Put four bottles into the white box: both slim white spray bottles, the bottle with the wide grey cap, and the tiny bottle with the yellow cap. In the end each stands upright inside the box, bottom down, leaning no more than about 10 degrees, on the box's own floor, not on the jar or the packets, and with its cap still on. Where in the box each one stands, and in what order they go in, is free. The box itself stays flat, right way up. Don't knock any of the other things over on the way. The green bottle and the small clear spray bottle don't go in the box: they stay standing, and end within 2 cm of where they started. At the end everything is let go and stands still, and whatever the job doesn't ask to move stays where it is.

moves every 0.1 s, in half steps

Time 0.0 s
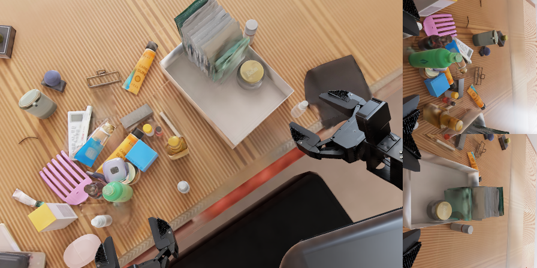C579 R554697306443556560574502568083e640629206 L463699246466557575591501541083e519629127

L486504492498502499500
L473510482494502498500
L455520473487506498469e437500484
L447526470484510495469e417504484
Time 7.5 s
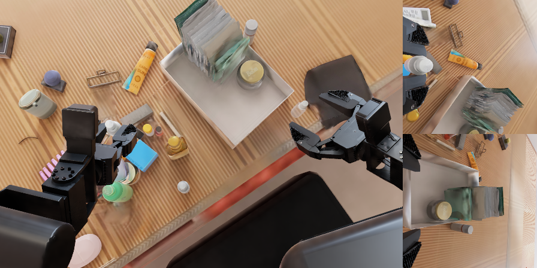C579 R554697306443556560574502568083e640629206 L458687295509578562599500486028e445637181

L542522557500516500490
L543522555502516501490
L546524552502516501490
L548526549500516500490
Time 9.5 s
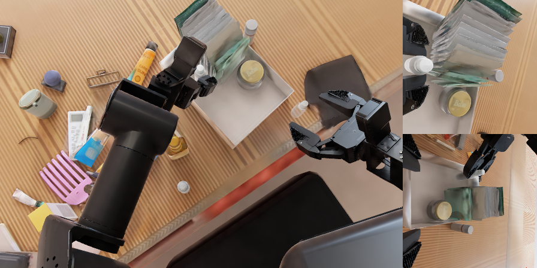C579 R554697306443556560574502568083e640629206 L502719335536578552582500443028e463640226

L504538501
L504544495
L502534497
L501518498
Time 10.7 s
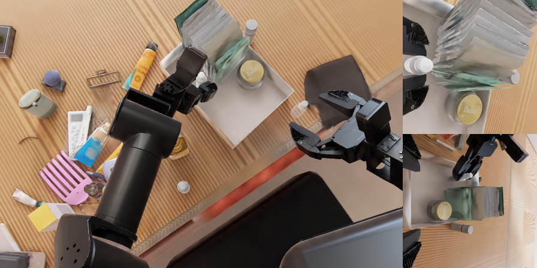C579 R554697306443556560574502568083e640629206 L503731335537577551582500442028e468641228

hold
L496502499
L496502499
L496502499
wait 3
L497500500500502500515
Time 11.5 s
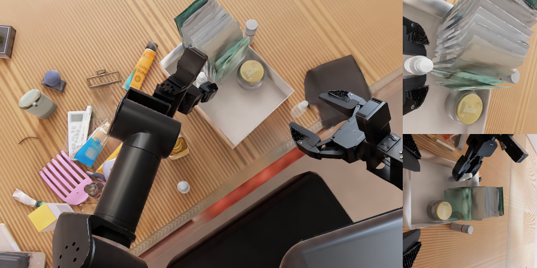C579 R554697306443556560574502568083e640629206 L503731335537577551581500442028e468641228

L497500500500502500515
L500500500499500502513
L504500501500500500506
L506498502
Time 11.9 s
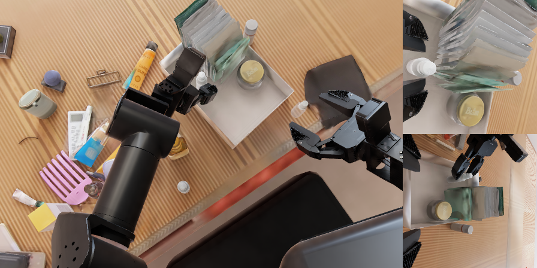C579 R554697306443556560574502568083e640629206 L502732335536578551582500442041e468641228

L507498500
L506498499
L506498499
L499486492
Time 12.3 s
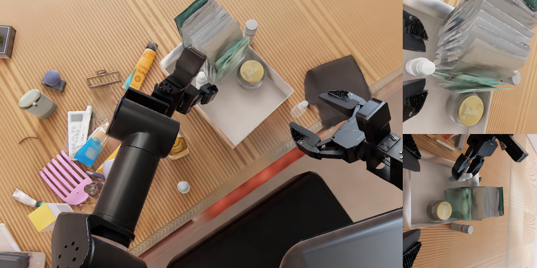C579 R554697306443556560574502568083e640629206 L502731334536578551581500442041e466640227

L493472482
L480452470
L472436461
L466436459498506503500
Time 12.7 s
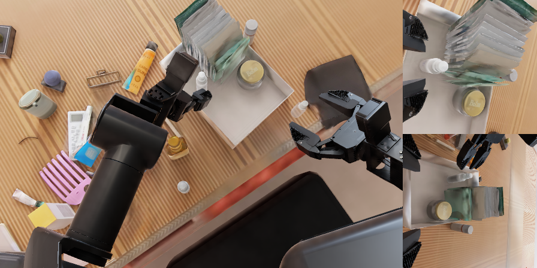C579 R554697306443556560574502568083e640629206 L497722327536579550581500442041e457638221

L468442463495512506500
L466446469493516510492
L461454465490520513492
L455460466490520513494
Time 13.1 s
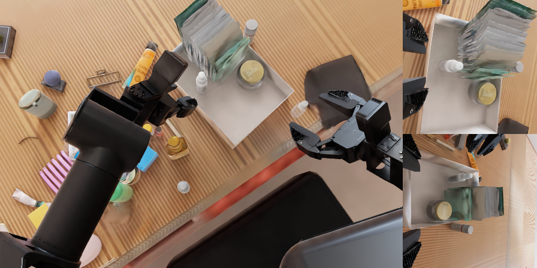C579 R554697306443556560574502568083e640629206 L489712319536584541574502432035e448631218

L448466466489520514500
L446480462489520514500
L445490463489520514500
L445510460489520514500
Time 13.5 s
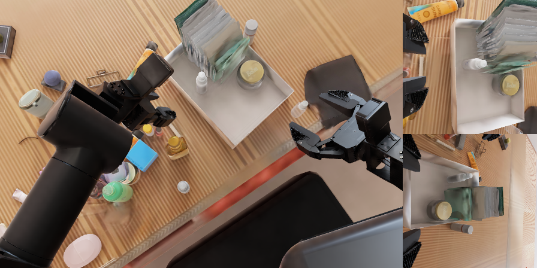C579 R554697306443556560574502568083e640629206 L478709311532590529563502422034e442623218

L448522463489520514500e489486494
L451536462489518514500
L459540469490518513500
L476526479492512507500
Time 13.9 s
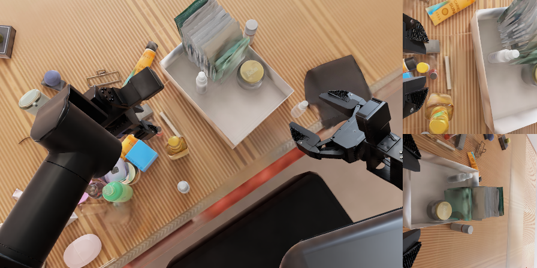C579 R554697306443556560574502568083e640629206 L468716304526595519553502415034e441621218

L482526487494508505500
L488528489495510506500
L488530486494510508500
L493524490494510505500
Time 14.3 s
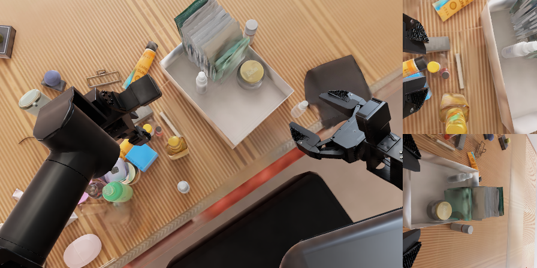C579 R554697306443556560574502568083e640629206 L465721302523596514548501412034e441621219

L501512496496506502500
L501512498
L503514500
L504516498499504502500
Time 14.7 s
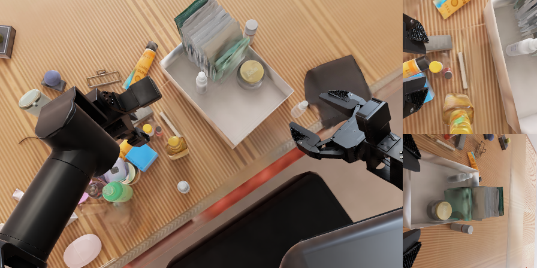C579 R554697306443556560574502568083e640629206 L464724302522597512546500411034e442622220

L505516496
L507516498
L504516498
L506512499
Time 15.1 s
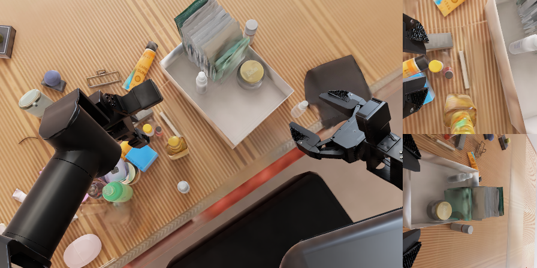C579 R554697306443556560574502568083e640629206 L463727301522597511545500411034e443623221

L506506499
L506502499
L506500499
L506500499
L504500501
L504500501
L504500501
L504500501
L504500501
L506500499
L504500501
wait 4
L506514499
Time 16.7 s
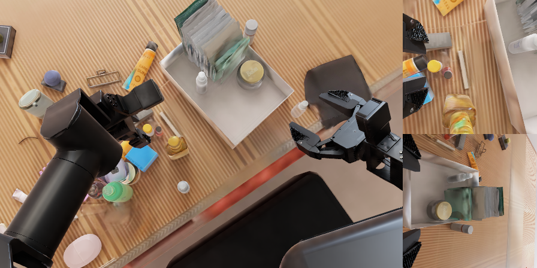C579 R554697306443556560574502568083e640629206 L464728302522597512545501411034e444624221

L507526500
L512538501
L510542503
L507528500
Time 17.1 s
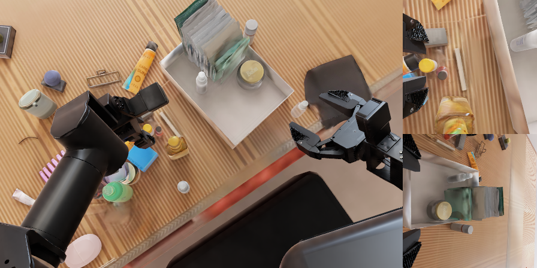C579 R554697306443556560574502568082e640629206 L466734302522597511545500411034e448627223

L506524499499500502494
L505524504499500502494
L507520500500502500495
L504516501
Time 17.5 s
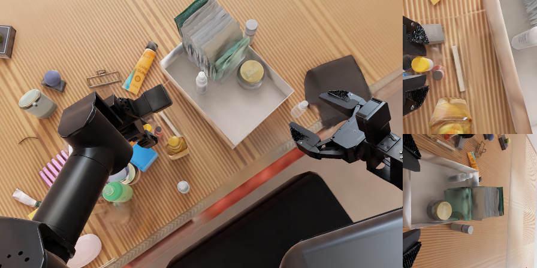C579 R554697306443556560574502568082e640629206 L467738302522597511544500410029e450629225

L502516501
L503510500
L501504498500500500473
L500500500500500500473
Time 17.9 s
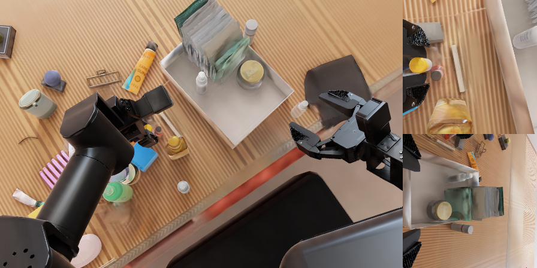C579 R554697306443556560574502568082e640629206 L467740303522597511544500410022e451629225

L500500500500500500479
L500500500500498500479
L500500500500498500479
L498490499
L500478500
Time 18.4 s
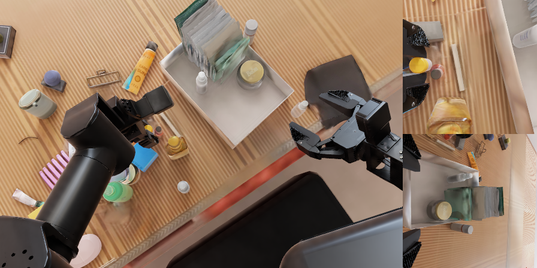C579 R554697306443556560574502568082e640629206 L468739302521597511544500410022e451629225

L498480503
L498490503
L499496502
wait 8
L497482500
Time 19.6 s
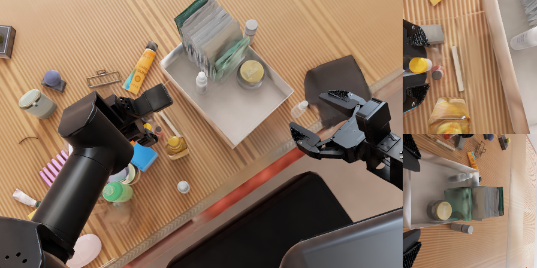C579 R554697306443556560574502568082e640629206 L468737302522597511545500411022e449627224

L494466501
L488428509
L486400512
L498392526
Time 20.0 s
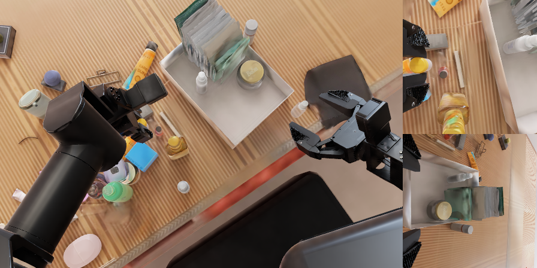C579 R554697306443556560574502568082e640629206 L466722303522597510545499411022e444621223

L514402531
L538434536500498500490
L549460542
L564482538501498498490e533514535
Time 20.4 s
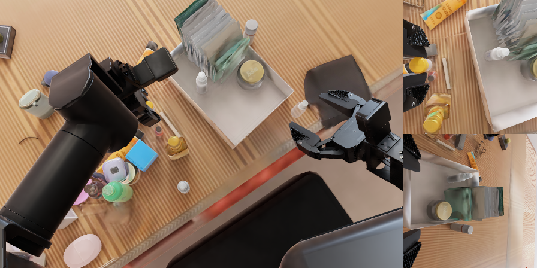C579 R554697306443556560574502568082e640629206 L473709311521597511547500411022e445617228

L563494536503496500490e537520533
L570502523500496500490
L575500517500496500490
L576498510
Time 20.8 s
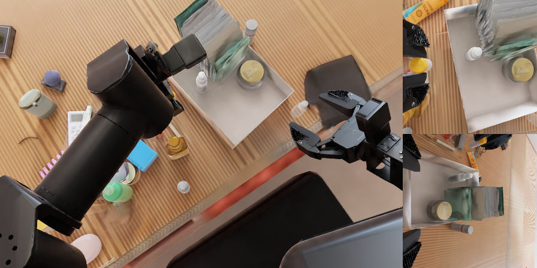C579 R554697306443556560574502568082e640629206 L486709315520597512550500413022e452620234

L577500501500496500490
L576500495
L577500491500498497490
L575502487501496498490
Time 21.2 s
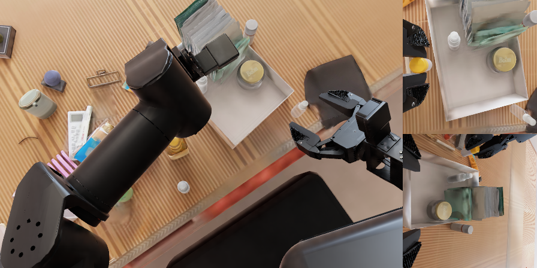C579 R554697306443556560574502568082e640629206 L501708314520597513552500415022e459624238

L576506485
L575520484500498497490
L568532486498496499490
L551550486498496499490
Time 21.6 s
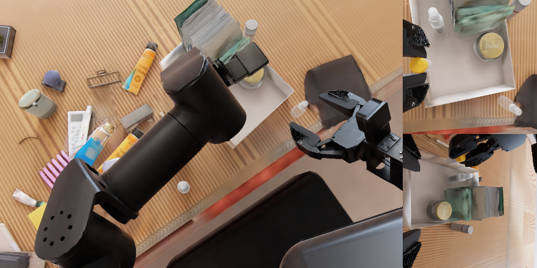C579 R554697306443556560574502568082e640629206 L514713311520597513554500416022e466629239

L540562490500496500490
L519572495
L514570495
L504546495
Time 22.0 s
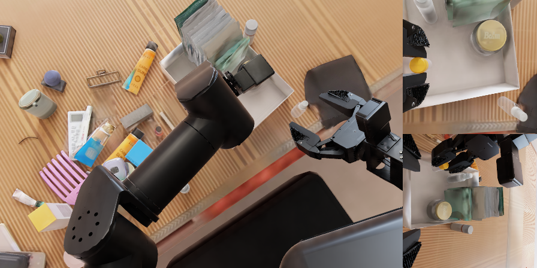C579 R554697306443556560574502568082e640629206 L518725310520597513556500417022e473635238

L501540496
L503540502
L501542496
L502534497
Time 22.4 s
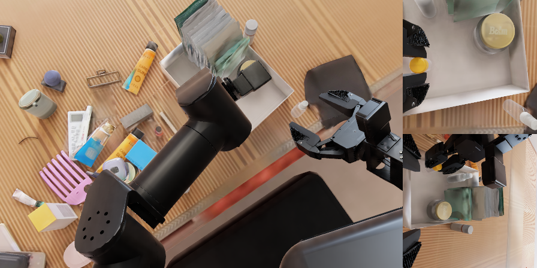C579 R554697306443556560574502568082e640629206 L518732311520597513556500417022e475637237

L501518498
L501516498
L502518501
L501520498
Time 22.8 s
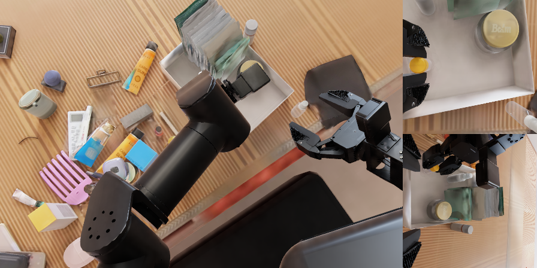C579 R554697306443556560574502568082e640629206 L518736311520597513556500417022e477638237

L501518498
L501518498
L503518500
L503514500
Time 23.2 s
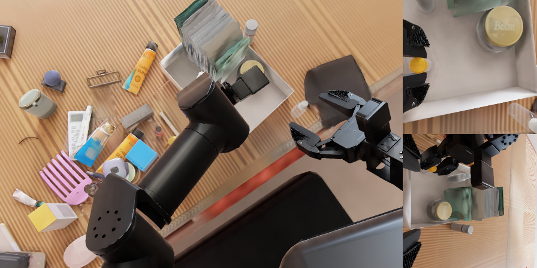C579 R554697306443556560574502568082e640629206 L518739310520597513556499417022e478639237

L501508498
hold
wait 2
L500502500502500501515
L500502500500500500515
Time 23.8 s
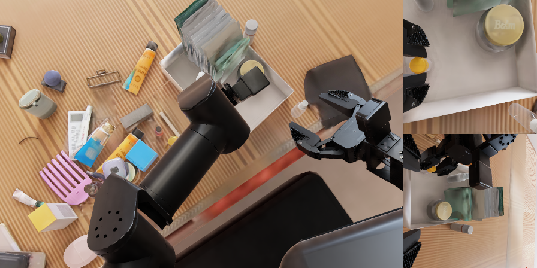C579 R554697306443556560574502568082e640629206 L518739310520597514556500417027e478639237

L500500500500500500513
L500500500500500500506
hold
hold
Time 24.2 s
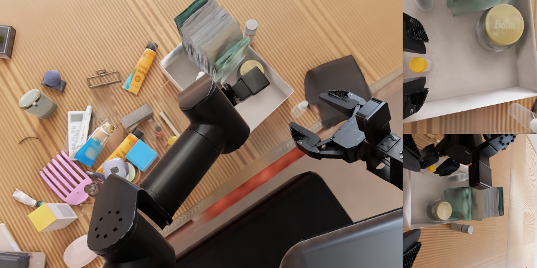C579 R554697306443556560574502568082e640629206 L519739310520597513556500417036e478639237

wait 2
L497482498
L495464496
L489428494
L486400489501498498500
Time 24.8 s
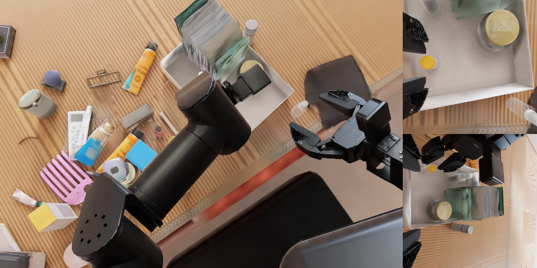C579 R554697306443556560574502568082e640629206 L517729308519597513556500417036e472638235

L481398475508490493516
L480408460513484490516
L481436445513482490512
L488452446511484488505
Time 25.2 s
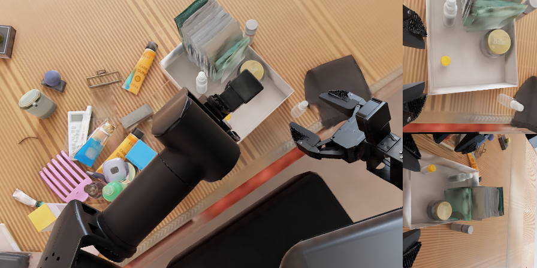C579 R554697306443556560574502568082e640629206 L513714302522595522564503423050e462639225

L489466439511484488500
L486470436511484488500
L485476431511484488500
L484478432511482488500
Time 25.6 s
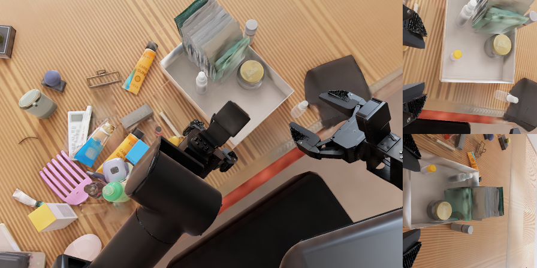C579 R554697306443556560574502568082e640629206 L510706288526590535573505432051e457646202

L480484430510482490500
L479486429510482490500e490504382
L475488431511484488500e487490375
L469492431511484488500
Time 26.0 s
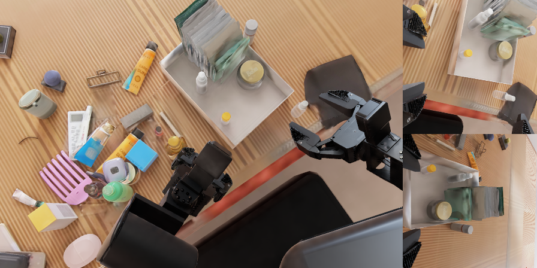C579 R554697306443556560574502568082e640629206 L505703275528584546581505442051e456646178

L464500432510482490500
L464506432509482492500
L460514434509482492500
L458520436510484490500
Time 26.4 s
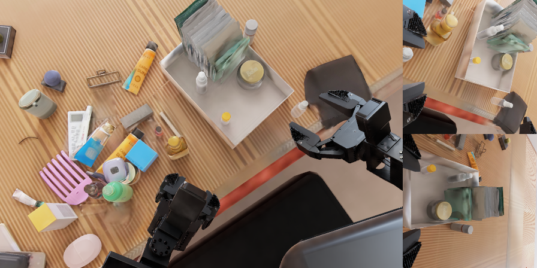C579 R554697306443556560574502568082e640629206 L499703265527578556587504451051e456639155

L453528436507484490500
L453532439506484492500
L470524460504490495500
L477526467501492496500
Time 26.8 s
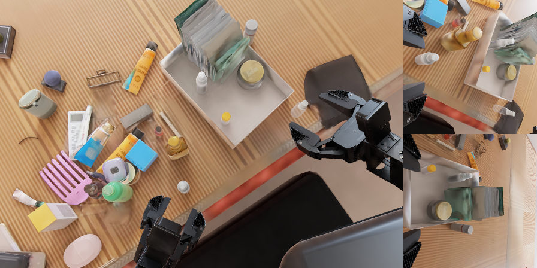C579 R554697306443556560574502568082e640629206 L490708255526573564592502461051e455625140

L477522477504492495500
L477526475502492497500
L480520480502494497500
L487514488
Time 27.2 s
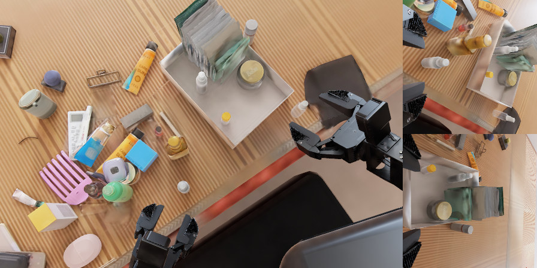C579 R554697306443556560574502568082e640629206 L486711251525570567594500465051e456622137

L492514494
L496514499
L498516499501498498500
L498514499
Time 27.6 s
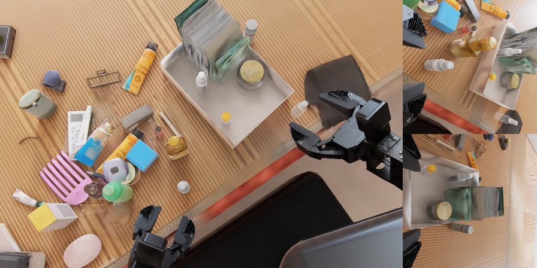C579 R554697306443556560574502568082e640629206 L485714250524570567594500466051e457623136

L498516499
L498516499
L500508500
hold
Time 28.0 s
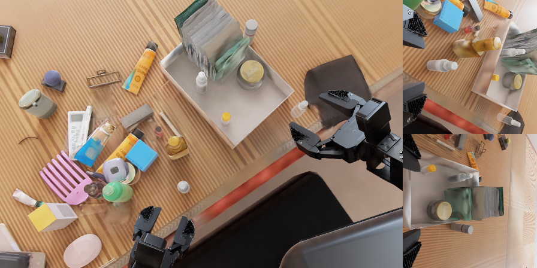C579 R554697306443556560574502568082e640629206 L485717250524570567594500466051e458624137

hold
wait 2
L506510512
L509518524
L512528537
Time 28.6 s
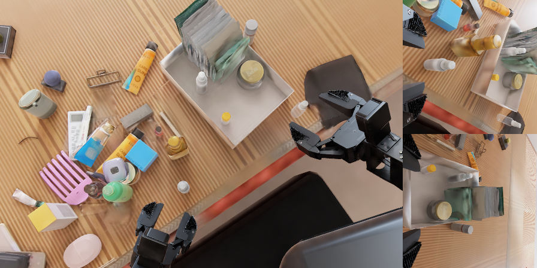C579 R554697306443556560574502568082e640629206 L486719253525570567594500466051e460629139

L515536546
L516542548
L516542548
L515540544
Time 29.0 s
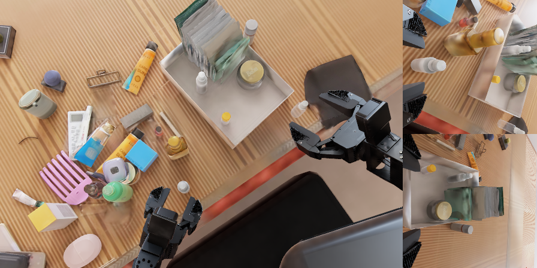C579 R554697306443556560574502568082e640629206 L489728262525570567594500466051e465639145

L514538541
L509528527
L505516516
L502506507502498501460
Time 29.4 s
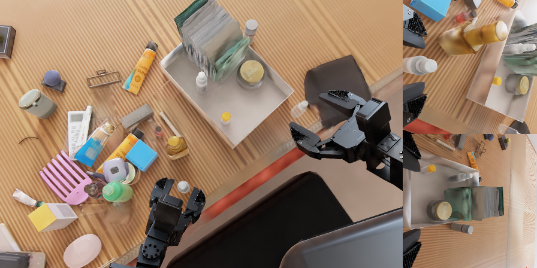C579 R554697306443556560574502568082e640629206 L491732267524570568594500466047e468645150

L500502503500498500460
L501502498500500500460
L501502498500500500475
L500502497500500500475
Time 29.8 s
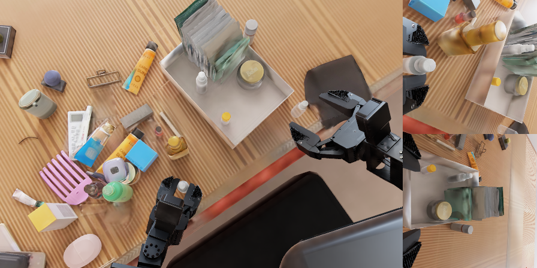C579 R554697306443556560574502568082e640629206 L491732268524569568594500467027e468645150

L500502497500500500475
L501488498
L504474498
L506442502
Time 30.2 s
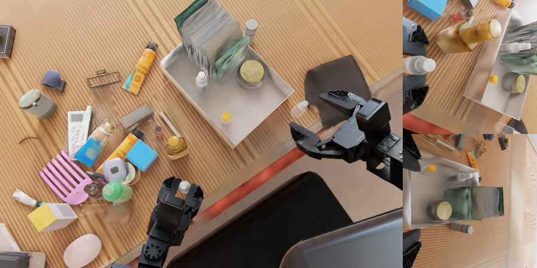C579 R554697306443556560574502568082e640629206 L492729267524570568594500466027e468644149

L509418502
L509424504
L506442502
L500472500
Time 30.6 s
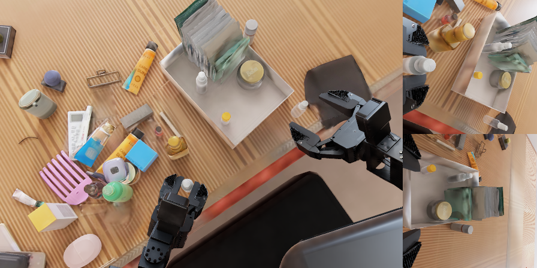C579 R554697306443556560574502568082e640629206 L494716268524569568594500466027e465641147

L497490500e508502496
L497500498e510504497
hold
hold
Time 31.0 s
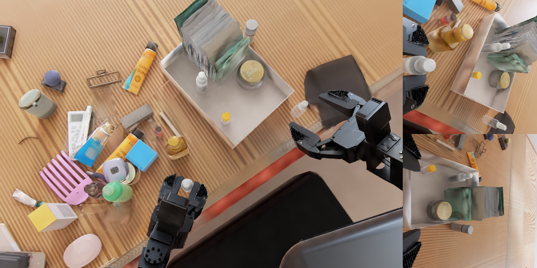C579 R554697306443556560574502568082e640629206 L494715268524569568594500466027e466641147

hold
L510496513
L523492523
L541482539
L548480546
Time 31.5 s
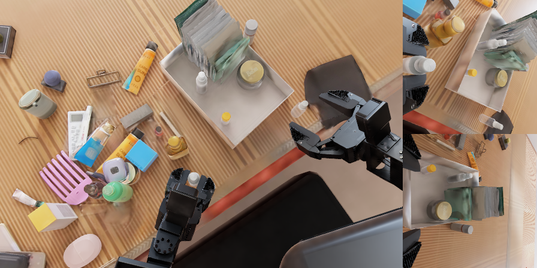C579 R554697306443556560574502568082e640629206 L498714271524570567594500467027e469645150

L550476556
L548476556
L542476560
L541478561
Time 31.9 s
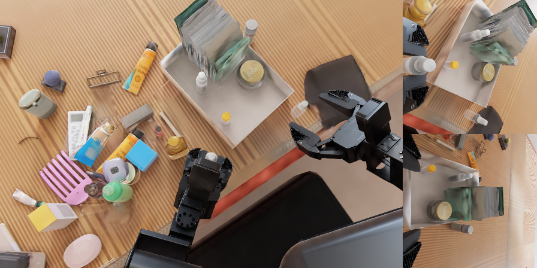C579 R554697306443556560574502568082e640629206 L508710282524570567594500467027e474652161

L534480564
L533480565
L526480568
L524482568
